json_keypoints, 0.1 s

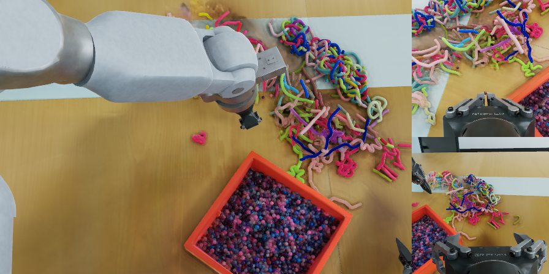R 293 -342 169, 77 22 -60, 26 -97 -2, 102. L 507 -39 80, 11 -22 -97, -90 -44 -1, 6. Camera 114 15 1009, 35 3 -94, 10 -100 0
{"right": {"points": [200.0, -367.8, 241.0, 277.0, -282.7, 170.8, 308.2, -400.4, 168.0]}, "left": {"points": [494.0, -12.9, 196.4, 496.0, -44.7, 80.0, 519.0, -33.5, 80.1]}}

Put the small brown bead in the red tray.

{"left": {"points": [458.9, -17.9, 204.8, 462.9, -48.9, 88.5, 480.9, -40.2, 88.6]}}
